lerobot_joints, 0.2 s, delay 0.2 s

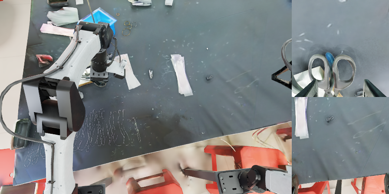R joints -12 77 98 -84 -7 -10, 274 -347 312, 46 3 -89, 0 -100 -3, 98. L joints -14 139 125 -81 -7 77, 445 217 59, -4 14 -99, -100 4 5, 50. Camera 93 88 655, 39 -8 -92, -9 -99 5
{"right_j1.pos": -12.2, "right_j2.pos": 76.9, "right_j3.pos": 97.6, "right_j4.pos": -84.2, "right_j5.pos": -7.1, "right_j6.pos": -10.2, "right_grip.pos": 100, "left_j1.pos": -14.4, "left_j2.pos": 139.2, "left_j3.pos": 125.5, "left_j4.pos": -80.5, "left_j5.pos": -7.3, "left_j6.pos": 77.5, "left_grip.pos": 51}

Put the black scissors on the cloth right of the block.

{"right_j1.pos": -12.2, "right_j2.pos": 76.9, "right_j3.pos": 97.6, "right_j4.pos": -84.2, "right_j5.pos": -7.1, "right_j6.pos": -10.2, "right_grip.pos": 100, "left_j1.pos": -14.3, "left_j2.pos": 139.1, "left_j3.pos": 123.3, "left_j4.pos": -78.1, "left_j5.pos": -7.4, "left_j6.pos": 77.6, "left_grip.pos": 52}
